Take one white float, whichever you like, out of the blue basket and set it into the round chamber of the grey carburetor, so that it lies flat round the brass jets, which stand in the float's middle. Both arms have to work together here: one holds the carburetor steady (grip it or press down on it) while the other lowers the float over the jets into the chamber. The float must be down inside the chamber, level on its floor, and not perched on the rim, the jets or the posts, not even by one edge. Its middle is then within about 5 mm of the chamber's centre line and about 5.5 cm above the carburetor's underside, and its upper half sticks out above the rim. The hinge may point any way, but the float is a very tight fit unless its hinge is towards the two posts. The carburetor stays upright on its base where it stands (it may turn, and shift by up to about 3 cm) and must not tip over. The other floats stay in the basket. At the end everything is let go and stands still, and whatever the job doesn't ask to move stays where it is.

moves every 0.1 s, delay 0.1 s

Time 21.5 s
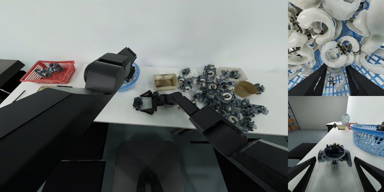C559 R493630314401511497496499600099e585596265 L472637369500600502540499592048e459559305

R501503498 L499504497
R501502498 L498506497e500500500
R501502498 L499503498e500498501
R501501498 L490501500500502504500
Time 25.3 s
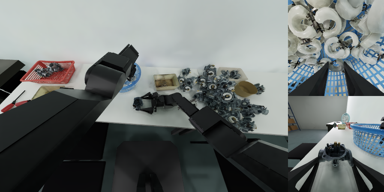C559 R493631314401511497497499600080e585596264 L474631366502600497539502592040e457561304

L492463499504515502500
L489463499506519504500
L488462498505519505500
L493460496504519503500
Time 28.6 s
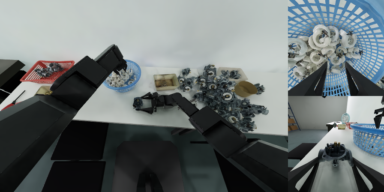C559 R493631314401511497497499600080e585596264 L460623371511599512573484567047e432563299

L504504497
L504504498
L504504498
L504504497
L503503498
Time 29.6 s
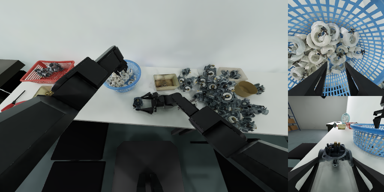C559 R493631314401511497497499600080e585596264 L461625371511599511572484567047e432564298

L506511497500497499500
L505511497500497499500
L501506498
L500506499
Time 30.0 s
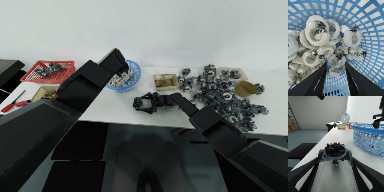C559 R493631314401511497497499600080e585596264 L463628370512598513569482570047e434567297

L501506500
L501505499
L502506498
L501507499
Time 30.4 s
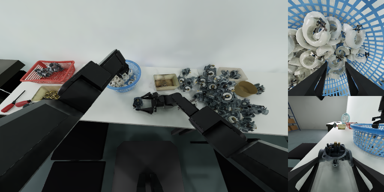C559 R493631314401511497497499600080e585596264 L463630370512598513569482571047e435568297

L501506498
L500503499
hold
hold
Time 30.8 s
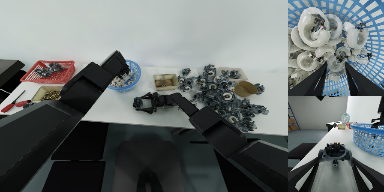C559 R493631314401511497497499600080e585596264 L464631370512598513569482571047e436568297

hold
L499500500500500500494
L499500500500500500494
L499500500500500500488
L499500500500500500488
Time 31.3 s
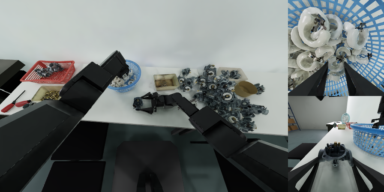C559 R493631314401511497497499600080e585596264 L464631370512598513569482571041e436568297

L499500500500500500488
L499500500500500500494
L499500500500500500494
L499500500500500500494
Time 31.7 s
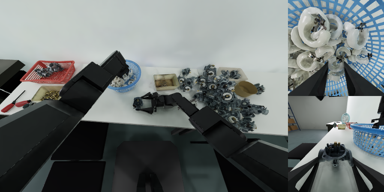C559 R493631314401511497497499600080e585596264 L464631370512598513569482571040e436568297

L499500500500500500504
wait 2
L499495500
L499489501
L499480503
L498473505
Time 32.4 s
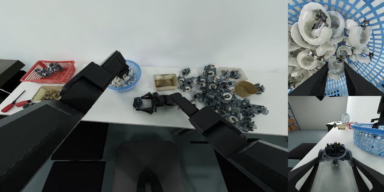C559 R493631314401511497497499600080e585596264 L464631368514598511568483572040e435568297

L497465505504505502500
L498459503504509503500
L501458498505515504500
L504458495505519504500
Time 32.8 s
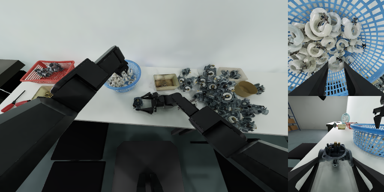C559 R493631314401511497497499600080e585596264 L464621366514599508573484567040e430564297

L505459492504520504500
L505458492505520504500
L504471497505513503500
L502485501504505502500e492486503
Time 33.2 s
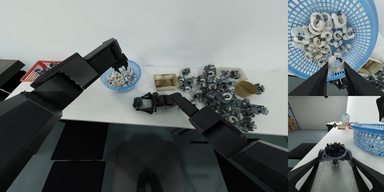C559 R493631314401511497497499600080e585596264 L466609362514599507587485548040e422558298

L501495501e497490503
L498494502502502502500
L497492503503501502500
L498493502
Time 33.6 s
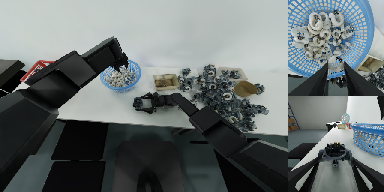C559 R493631314401511497497499600080e585596264 L466608362513599507588485545040e421555299

L500495501
L500498501
hold
hold
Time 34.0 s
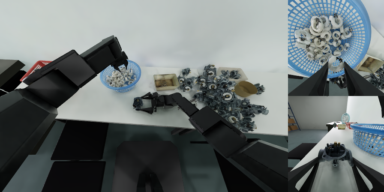C559 R493631314401511497497499600080e585596264 L466606362512599509588485544040e420554299

hold
L500499500502517501500
L500499500504535503500
L496500499504538504500
L496500499504537504500e483478500
L498501498504538504500e487476502
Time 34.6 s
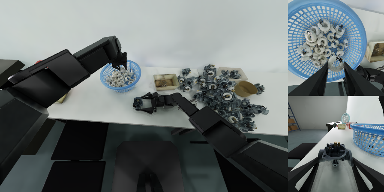C559 R493631314401511497497499600080e585596264 L467606362514599509599487496040e415550298

L494499501506538506500
L494501501505537505500
L493504502504537506500
L489504505505535506500
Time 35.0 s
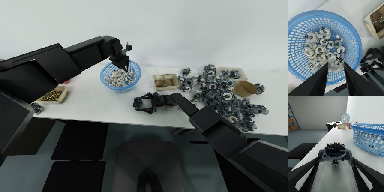C559 R493631314401511497497499600080e585596264 L469605361514599508577494437040e411542298

L489502506505534505500
L489502505504535505500
L491502506505535506500
L499502497501525504500
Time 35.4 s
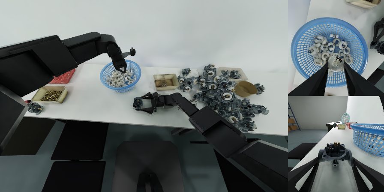C559 R493631314401511497497499600080e585596264 L466606361513599509529505404040e412536301

L513501484497518501500
L520502477496519500500
L519501475496520501500
L521499476497520501500
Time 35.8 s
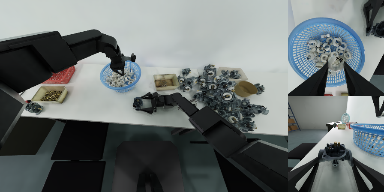C559 R493631314401511497497499600080e585596264 L467606354512599502500502400040e413533302

L522499476498520500500
L522500475497520499500
L521500474496520500500
L520500476497520499500
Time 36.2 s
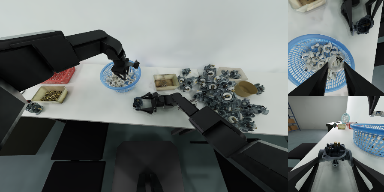C559 R493631314401511497497499600080e585596264 L472606344511599493473497404040e415533303

L521499477497520497500
L520499477496519496500
L521500477497519496500
L523503475496519496500
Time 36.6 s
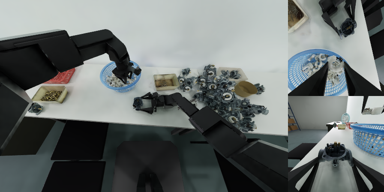C559 R493631314401511497497499600080e585596264 L476605336510599486447494415040e418534304

L522506474495520496500e514515503
L524510473496516496500e512515502
L524510472497512496500
L519511474497510497500
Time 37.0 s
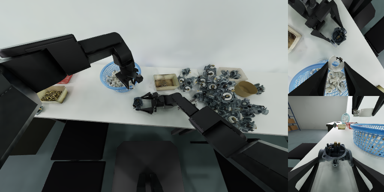C559 R493631314401511497497499600080e585596264 L481607327509598480429492430040e421538305

L517511479497507497500
L515510485499505497500e506502502
L514510486499504498500e506498503
L508508485499505500500
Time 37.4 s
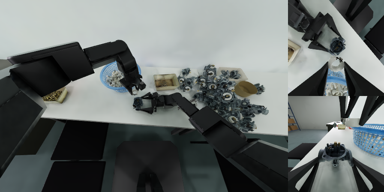C559 R493631314401511497497499600080e585596264 L486612320511597476424493436040e422542304

L510503491499503499500
L510504492499503499500e507494504
L510505492499503499500e508491506
L506504493501504500500
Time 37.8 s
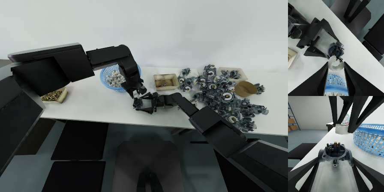C559 R493631314401511497497499600080e585596264 L487614317511596474422492438040e423541305

L509503494501503499500
L508504493e508490505
L507503495e508489506
L501500499501504502500
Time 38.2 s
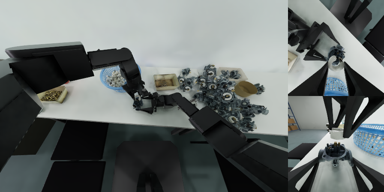C559 R493631314401511497497499600080e585596264 L489616315511596474421493439040e424539306

L506498500
L507499499
L507499499
L507499500
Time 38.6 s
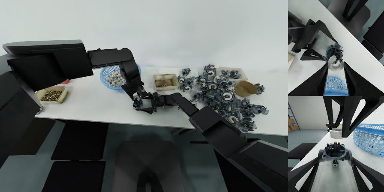C559 R493631314401511497497499600080e585596264 L488616315509596474420492440040e424537306

L506499500
L503500500
hold
hold
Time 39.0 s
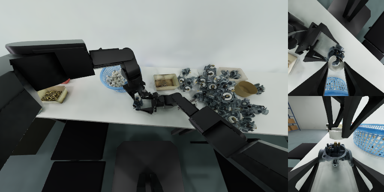C559 R493631314401511497497499600080e585596264 L490616315510596474420493441040e426537307

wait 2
L500503501
L501506501
L503507499e507492504
L503507498e509488505
L495505500500501503500
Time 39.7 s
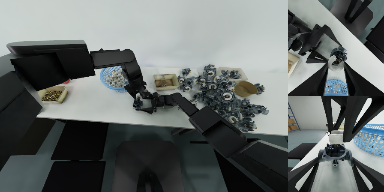C559 R493631314401511497497499600080e585596264 L491617314512596474420494441040e426537307

L497500503
L498500502
L498500502
L498500502
L498500502
L498500502
L498500501
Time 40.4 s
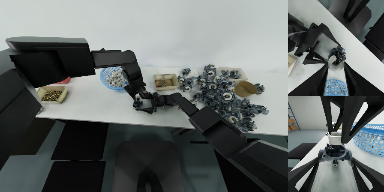C559 R493631314401511497497499600080e585596264 L491618315511596474419493441040e427535308

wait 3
L499502500
L498504501
L498506501
L499507499e505492503
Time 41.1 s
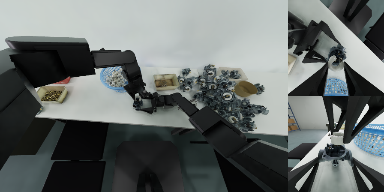C559 R493631314401511497497499600080e585596264 L490618316510596475420493441040e428535308

L499508497e506491504
L496507497501502503500
L503504496
L504506495
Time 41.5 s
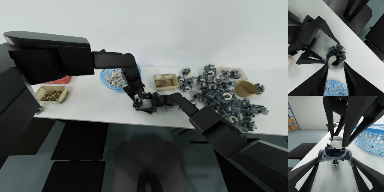C559 R493631314401511497497499600080e585596264 L489621315510596474420492440040e429533309

L503508494
L503507495e506499502
L503506494e505498502
L501503495
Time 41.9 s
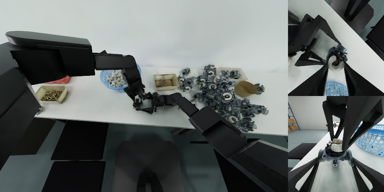C559 R493631314401511497497499600080e585596264 L489623315510596475420493440040e429533309

L503499498
L503499499
L503499498
L503499498
L502499498
hold
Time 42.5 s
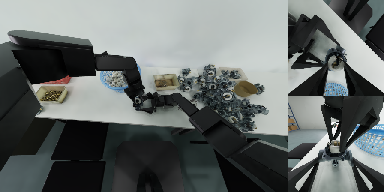C559 R493631314401511497497499600080e585596264 L489624314510596474420492441040e430533309

hold
L502500499
L503500498
L504500498
L503501498
L501502498
L500503498
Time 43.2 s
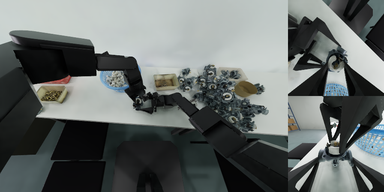C559 R493631314401511497497499600080e585596264 L490624314510596474420493441040e431533310

L500503498
L500503498e502498501
L500503498e502497501
L498502499
hold
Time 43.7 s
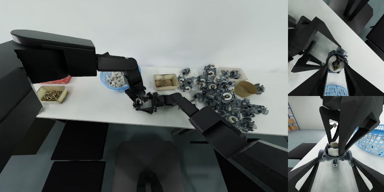C559 R493631314401511497497499600080e585596264 L490625314510596475420492441040e432533310

hold
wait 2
L499502500
L499502500
L500502500
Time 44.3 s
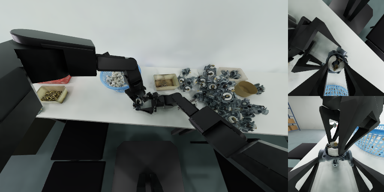C559 R493631314401511497497499600080e585596264 L491625314510596474420493441040e432533310

L499502500
L500502500
L499502500
L499502499
L499502500
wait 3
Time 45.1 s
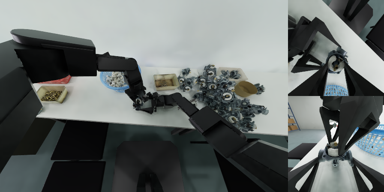C559 R493631314401511497497499600080e585596264 L491625314510596474419493441040e432533310

hold
L500500500500500500514
L500500500500500500511
L500500501500499499507
L501500502
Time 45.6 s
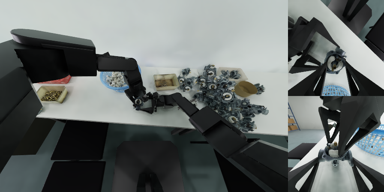C559 R493631314401511497497499600080e585596264 L490625313509596473419492442048e432533310

L501500503
L501500503
L501490503
L501480503
L498471502503500500500
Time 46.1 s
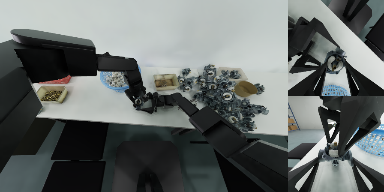C559 R493631314401511497497499600080e585596264 L491624313510596473420492441049e431532310

L497466504506501500500
L491464503509501500511
L486463504511501501511
L489470501508502501507
